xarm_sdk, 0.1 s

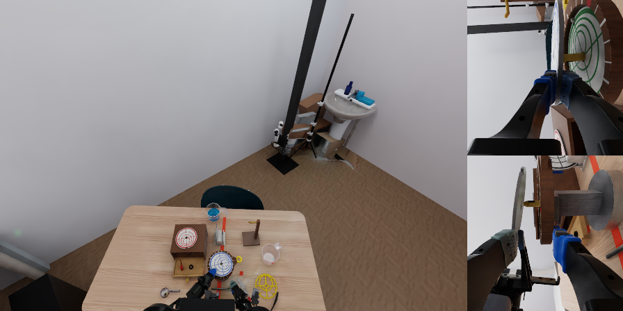R 184 -69 124, 85 52 -7, -6 -4 -100, 35. L 230 20 155, 80 -57 -19, -14 13 -98, 4. Camera -54 -70 1204, 71 1 -71, 2 -100 1
right.set_servo_cartesian([184.4, -68.6, 123.6, -94.2, -0.1, -58.4])
right.set_gripper_position(311)
left.set_servo_cartesian([230.0, 20.5, 154.8, -100.9, 1.4, -125.9])
left.set_gripper_position(34)

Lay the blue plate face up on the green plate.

right.set_servo_cartesian([184.4, -68.7, 123.3, -94.3, -0.1, -58.3])
right.set_gripper_position(318)
left.set_servo_cartesian([231.1, 21.7, 156.5, -100.8, 1.6, -125.8])
left.set_gripper_position(0)
